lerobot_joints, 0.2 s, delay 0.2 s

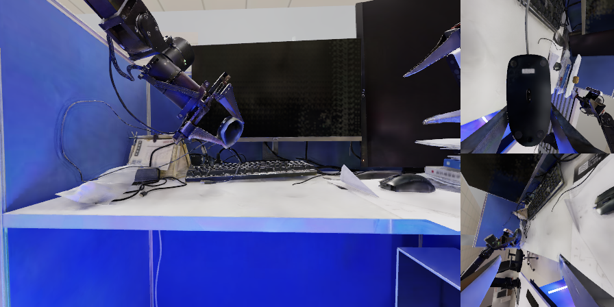R joints -37 89 65 -51 -68 -5, 336 -356 206, 63 68 -37, 3 -50 -86, 87. L joints -28 108 82 -19 32 -55, 398 -11 146, 25 -75 -61, 13 -60 79, 59. Camera -38 -3 119, 100 -2 -4, -2 -100 0
{"right_j1.pos": -36.9, "right_j2.pos": 88.6, "right_j3.pos": 65.3, "right_j4.pos": -50.6, "right_j5.pos": -68.5, "right_j6.pos": -5.2, "right_grip.pos": 99, "left_j1.pos": -27.7, "left_j2.pos": 107.8, "left_j3.pos": 81.6, "left_j4.pos": -19.4, "left_j5.pos": 31.9, "left_j6.pos": -54.5, "left_grip.pos": 67}

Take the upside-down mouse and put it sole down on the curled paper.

{"right_j1.pos": -26.6, "right_j2.pos": 83.6, "right_j3.pos": 45.6, "right_j4.pos": -4.8, "right_j5.pos": -73.9, "right_j6.pos": 37.0, "right_grip.pos": 100, "left_j1.pos": -30.0, "left_j2.pos": 115.6, "left_j3.pos": 72.2, "left_j4.pos": 24.5, "left_j5.pos": 47.1, "left_j6.pos": -73.6, "left_grip.pos": 55}
